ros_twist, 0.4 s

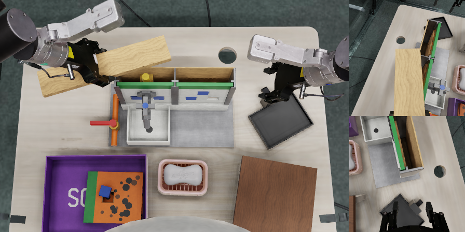R 444 -207 203, 15 43 -89, 97 -24 5, 51. L 473 144 241, 14 -48 -87, -96 -29 0, 55. Camera 145 -1 1092, 25 0 -97, -1 -100 0

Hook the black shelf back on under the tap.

right_twist: {linear: {x: -0.001, y: -0.036, z: -0.057}, angular: {x: 0.16, y: -0.07, z: -0.47}}
right_gripper: {position: 0.052}
left_twist: {linear: {x: -0.006, y: -0.097, z: -0.002}, angular: {x: 0.00, y: 0.00, z: -0.28}}
left_gripper: {position: 0.043}
